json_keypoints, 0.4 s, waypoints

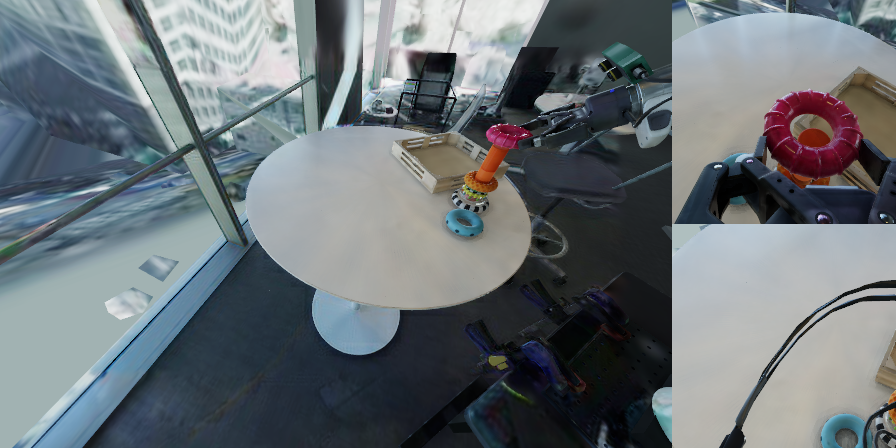R 535 -127 224, 67 45 -59, 56 -83 1, 87. Camera 279 510 466, 60 -34 -72, -47 -88 2
{"arm": {"points": [455.0, -180.5, 295.4, 505.1, -82.6, 223.6, 565.1, -170.8, 224.5]}}

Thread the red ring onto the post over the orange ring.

{"arm": {"points": [466.7, -195.1, 288.2, 521.1, -105.9, 219.1, 565.8, -162.4, 218.9]}}
